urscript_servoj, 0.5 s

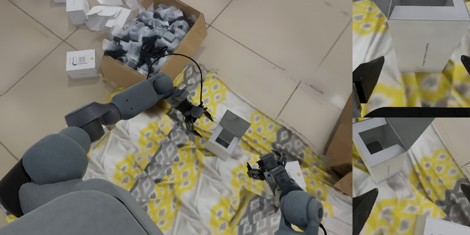R joints -45 59 -3 95 -13 -30 -49, 507 -57 237, 39 52 -76, 92 -30 27, 101. L joints 43 -60 -9 -51 -2 -14 68, 476 174 115, 20 -79 -58, -97 -25 2, 92. Camera 137 10 1181, 24 26 -93, 74 -67 0
servoj([-0.7936, 1.0264, -0.0440, 1.6594, -0.2197, -0.5226, -0.8576]) # right
rq_move(2) # right
servoj([0.7539, -1.0495, -0.1519, -0.8820, -0.0272, -0.2449, 1.1838]) # left
rq_move(22) # left

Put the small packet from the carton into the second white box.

servoj([-1.0194, 0.9458, 0.1408, 1.8187, -0.0961, -0.5792, -0.7912]) # right
rq_move(0) # right
servoj([0.9122, -0.9349, -0.2319, -1.1915, -0.1115, 0.0836, 1.0558]) # left
rq_move(61) # left
